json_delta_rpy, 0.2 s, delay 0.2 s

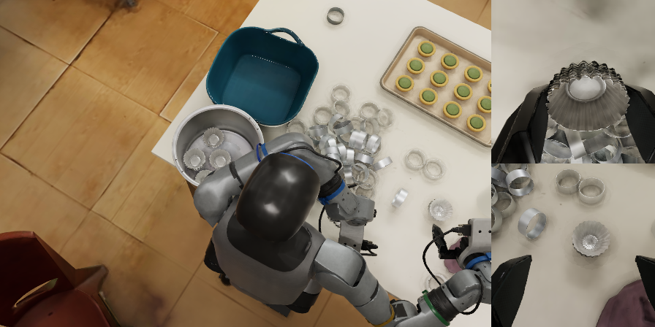R 220 -343 119, 67 41 -62, 47 -88 -7, 82. L 144 -124 62, 10 5 -99, -33 94 1, 52. Camera -187 -41 1183, 29 15 -94, 47 -88 0

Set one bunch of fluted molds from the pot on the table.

{"left": {"position": {"x": -0.3, "y": 0.4, "z": -3.6}, "rotation": {"roll": 0.2, "pitch": -0.5, "yaw": 1.9}, "grip": 0.14}}
